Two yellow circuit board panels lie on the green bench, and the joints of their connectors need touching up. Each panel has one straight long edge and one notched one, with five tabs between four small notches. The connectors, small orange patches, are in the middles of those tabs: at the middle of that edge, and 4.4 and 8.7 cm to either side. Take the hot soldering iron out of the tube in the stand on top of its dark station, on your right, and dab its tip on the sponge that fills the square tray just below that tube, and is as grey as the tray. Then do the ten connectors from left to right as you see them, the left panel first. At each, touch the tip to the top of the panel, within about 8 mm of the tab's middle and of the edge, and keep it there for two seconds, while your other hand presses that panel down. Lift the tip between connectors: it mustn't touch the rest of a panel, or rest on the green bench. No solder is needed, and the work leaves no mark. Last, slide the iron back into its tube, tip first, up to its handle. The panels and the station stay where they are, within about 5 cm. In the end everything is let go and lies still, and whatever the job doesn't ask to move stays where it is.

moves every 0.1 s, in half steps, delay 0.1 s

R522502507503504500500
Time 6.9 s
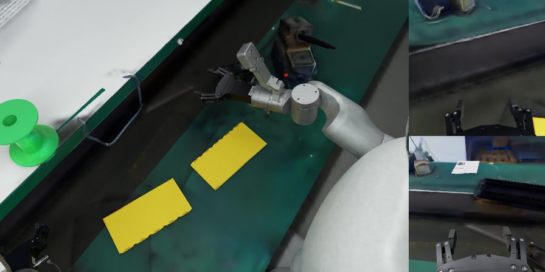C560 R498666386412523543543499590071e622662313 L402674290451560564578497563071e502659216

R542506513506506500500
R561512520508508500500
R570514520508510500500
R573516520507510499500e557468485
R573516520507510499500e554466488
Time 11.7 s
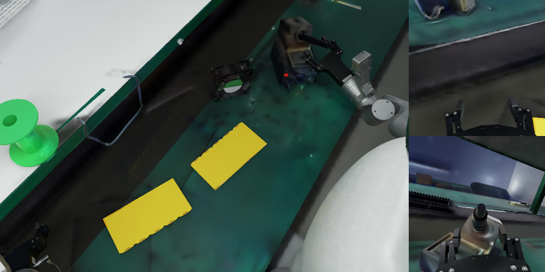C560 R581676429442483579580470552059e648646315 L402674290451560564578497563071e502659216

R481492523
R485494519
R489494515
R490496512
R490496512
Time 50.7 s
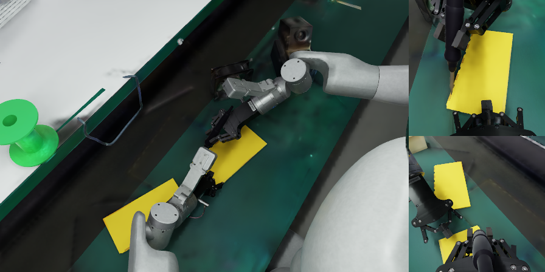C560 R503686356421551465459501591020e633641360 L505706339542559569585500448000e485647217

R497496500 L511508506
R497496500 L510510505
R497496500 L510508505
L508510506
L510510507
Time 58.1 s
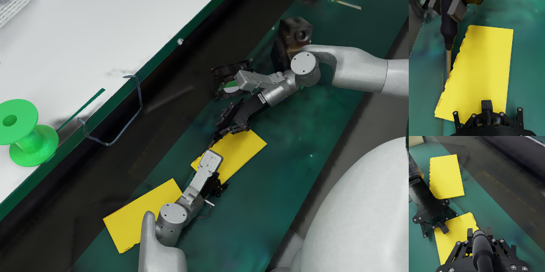C560 R510688363421551466460500592020e637637361 L509714341542559569585501447000e488650221

L500506497
L500506497
L500506497
L500506497
L500506497
L500506497
R501504501 L500506497
R506510503 L500506497
R507514502 L500506497
R510516502 L500506497
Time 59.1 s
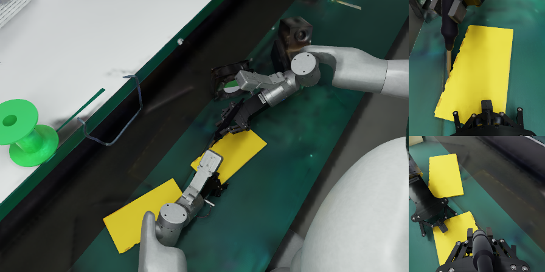C560 R510688363421551466460499592020e637637361 L509714341542559569585501447000e488650221

R508512500 L500506497
R506512500 L500506497
R506510500 L500506497
R506510500 L500506497
R506510500 L500506497
R506510500 L500506497
R506510500 L500506497
R506510500 L500506497
R506510500 L500506497
R504510499 L500506497
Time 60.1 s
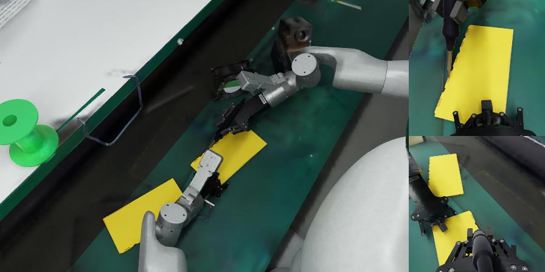C560 R510689364420550465460499591020e637637361 L509714341542559569585501447000e488650221

R504510499 L500506497
R506510500 L500506497
R506510500 L500506497
R504510499 L500506497
R504510499 L500506497
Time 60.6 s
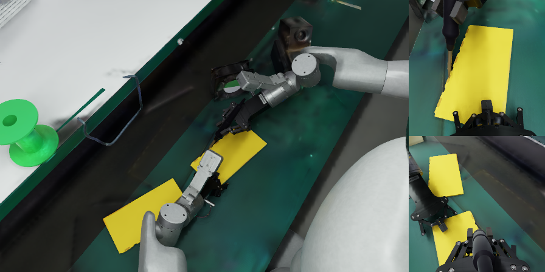C560 R510689364420550465460499592020e637637361 L509714341542559569585501447000e488650221

R506510500 L500506497
R506510500 L500506497
R506510500 L500506497
R506510500 L500506497
R504510499 L500506497
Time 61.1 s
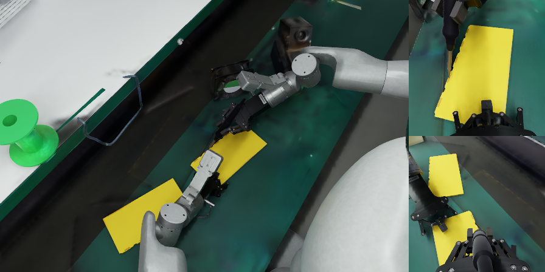C560 R510689364420550465460499592020e637637361 L509714341542559569585501447000e488650221

R504510499 L500506497
R506510500 L500506497
R506510500 L500506497
R504510499 L500506497
R504510499 L500506497
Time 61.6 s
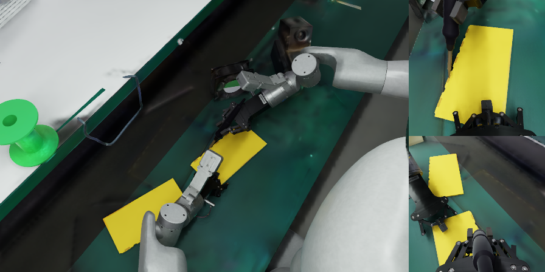C560 R510689364420550465460499592020e637637361 L509714341542559569585501447000e488650221

R506510500 L500506497
R506510500 L500506497
R506496500 L500506497
R506482500 L500506497
R521480514 L500506497
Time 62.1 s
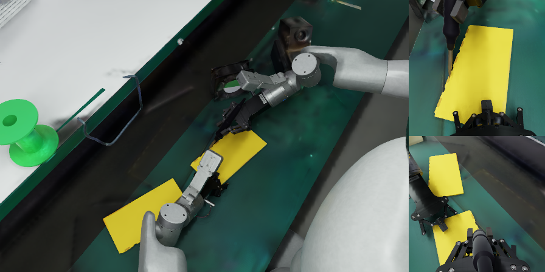C560 R511688364421550466460500592020e637636361 L509714341542559569585501447000e488650221

R530486527 L500506497
R527498524 L500506497
R523506519 L500506497
R521510516 L500506497
R521510516 L500506497
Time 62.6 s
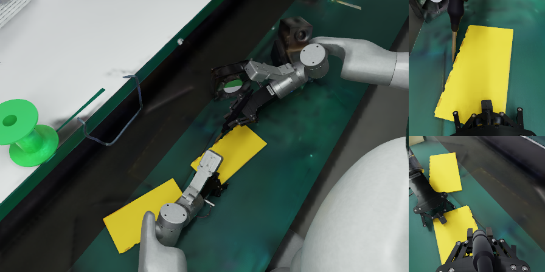C560 R515686368421550465460500592020e640633361 L509714341542559569585501447000e488650221

R512506510 L500506497
R507510505 L500506497
R504512502 L500506497
R507514502 L500506497
R506514503 L500506497
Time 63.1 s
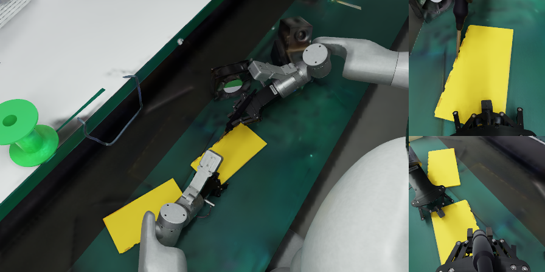C560 R518688370421551466460500592020e641632361 L509714341542559569585501447000e488650221

R507516502 L500506497
R506512500 L500506497
R504510499 L500506497
R504510499 L500506497
R504510499 L500506497
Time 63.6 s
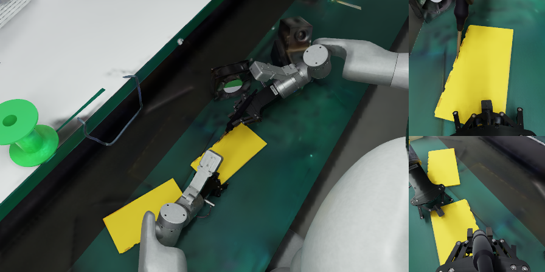C560 R518689371421550465460499591020e641632361 L509714341542559569585501447000e488650221

R504510499 L500506497
R504510499 L500506497
R504510499 L500506497
R504510499 L500506497
R504510499 L500506497
R504510499 L500506497
R504510499 L500506497
R504510499 L500506497
R504510499 L500506497
R504510499 L500506497
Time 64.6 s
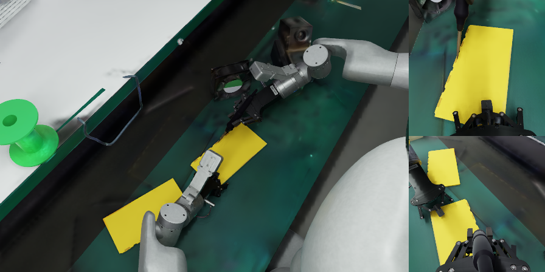C560 R518689371421550465460499591020e641632361 L509714341542559569585501447000e488650221

R504510499 L500506497
R504510499 L500506497
R504510499 L500506497
R504510499 L500506497
R504510499 L500506497
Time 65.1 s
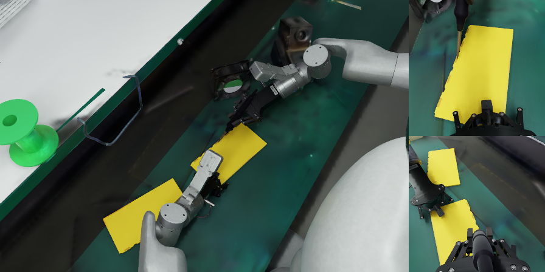C560 R518689371421550465460499591020e641632361 L509714341542559569585501447000e488650221

R504510499 L500506497
R504510499 L500506497
R504510499 L500506497
R504510499 L500506497
R504510499 L500506497
